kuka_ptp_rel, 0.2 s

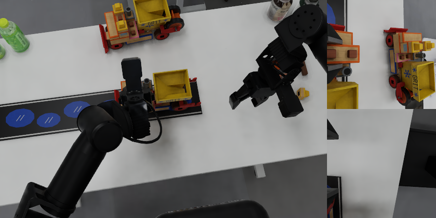R joints -71 -35 77 -47 57 -87 23, 429 -231 138, -21 36 -91, -7 92 38, 74. L joints -28 21 -38 -99 81 49 68, 520 70 151, 65 -2 -76, -3 -100 -1, 31. Camera 140 51 1113, 30 -5 -95, -16 -99 0

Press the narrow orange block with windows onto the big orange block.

R: PTP_REL {A1 -3.10, A2 -1.59, A3 5.86, A4 -7.38, A5 23.68, A6 2.87, A7 -26.02}
R: GRIP(72.9)
L: PTP_REL {A1 -0.42, A2 0.49, A3 -0.86, A4 0.04, A5 0.77, A6 -0.90, A7 0.11}
L: GRIP(0.0)
